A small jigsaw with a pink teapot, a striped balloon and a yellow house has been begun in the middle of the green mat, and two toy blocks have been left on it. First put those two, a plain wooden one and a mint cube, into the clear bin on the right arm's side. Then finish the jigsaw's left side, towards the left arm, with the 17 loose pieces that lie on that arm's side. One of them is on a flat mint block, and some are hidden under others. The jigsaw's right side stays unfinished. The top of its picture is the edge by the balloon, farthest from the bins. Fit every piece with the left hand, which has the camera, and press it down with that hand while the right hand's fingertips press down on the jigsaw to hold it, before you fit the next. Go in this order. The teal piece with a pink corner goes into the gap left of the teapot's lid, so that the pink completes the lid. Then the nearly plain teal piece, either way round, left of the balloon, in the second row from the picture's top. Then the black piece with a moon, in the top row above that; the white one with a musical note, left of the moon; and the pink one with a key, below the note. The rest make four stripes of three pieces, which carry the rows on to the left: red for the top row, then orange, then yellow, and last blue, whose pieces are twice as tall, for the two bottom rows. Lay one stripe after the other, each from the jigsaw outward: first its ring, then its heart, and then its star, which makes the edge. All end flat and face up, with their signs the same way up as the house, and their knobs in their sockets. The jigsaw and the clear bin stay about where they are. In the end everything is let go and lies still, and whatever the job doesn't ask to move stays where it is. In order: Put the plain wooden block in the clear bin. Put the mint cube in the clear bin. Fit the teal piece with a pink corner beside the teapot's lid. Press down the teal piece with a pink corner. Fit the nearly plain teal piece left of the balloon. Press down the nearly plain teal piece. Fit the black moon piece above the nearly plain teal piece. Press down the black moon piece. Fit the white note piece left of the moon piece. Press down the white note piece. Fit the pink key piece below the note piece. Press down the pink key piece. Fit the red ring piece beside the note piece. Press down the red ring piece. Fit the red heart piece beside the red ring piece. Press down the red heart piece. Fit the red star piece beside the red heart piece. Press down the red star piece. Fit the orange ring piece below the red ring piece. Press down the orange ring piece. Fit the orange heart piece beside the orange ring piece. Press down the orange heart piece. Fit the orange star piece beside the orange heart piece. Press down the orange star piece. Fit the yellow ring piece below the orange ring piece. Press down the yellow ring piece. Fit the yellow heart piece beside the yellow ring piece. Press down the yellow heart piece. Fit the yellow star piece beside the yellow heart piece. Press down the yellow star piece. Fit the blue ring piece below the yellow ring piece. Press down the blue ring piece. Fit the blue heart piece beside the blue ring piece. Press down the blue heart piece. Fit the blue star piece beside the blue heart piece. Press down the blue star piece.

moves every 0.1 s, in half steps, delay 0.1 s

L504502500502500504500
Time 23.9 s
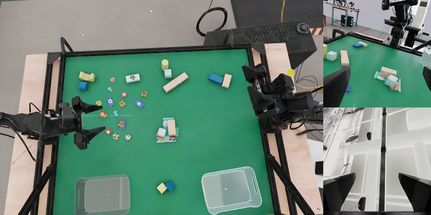C573 R560655321428435526497465406080 L448698301597506524525477406080

L512506503509502517500
L520514503514508533500
L526528505517512547500
L530536508515514555500
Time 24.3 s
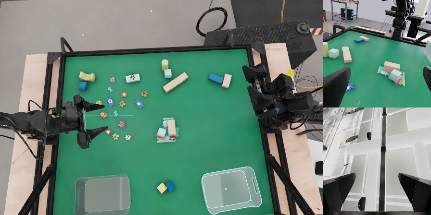C573 R560655321428435526497465406080 L451700302596519522525486404080

L527540512511516555500
L521538513503516548500
L513532511500512540500
L510518507499508524500
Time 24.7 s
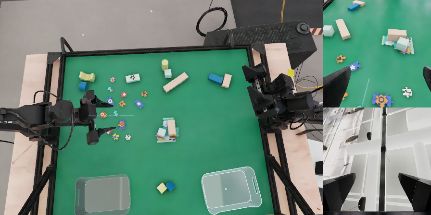C573 R560655321428435526497465406080 L455708304584552515517500401080

L504506502497504510500
hold
hold
hold
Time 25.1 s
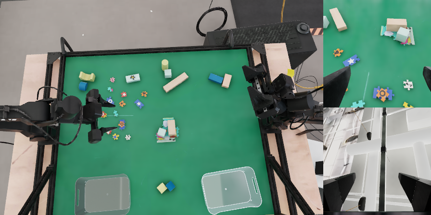C573 R560655321428435526497465406080 L456710305580559512515500401080

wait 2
R498500500
R490500499500500494500
R478500501501500488500
R466500500499498482500
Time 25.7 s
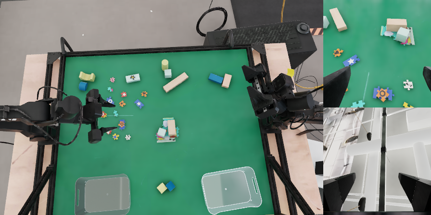C573 R559655321427437526497465406080 L456710305580559512515500401080

R458498502499498478500
R446504499500498472500
R438508499502498468500
R432512496502498464500
